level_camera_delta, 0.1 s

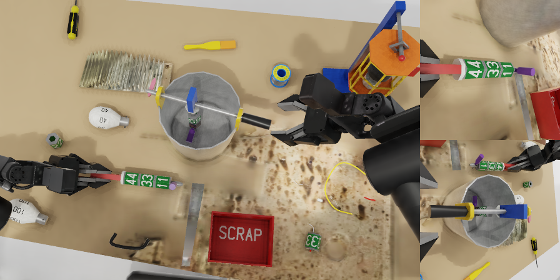R 141 862 282, -68 71 19, 27 0 96, 53. L -248 1049 211, 73 67 10, -11 26 -96, 12. Camera 1087, 0 96 27, 100 0 0

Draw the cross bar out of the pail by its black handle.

R501501501500502501501 L500511501500500500488
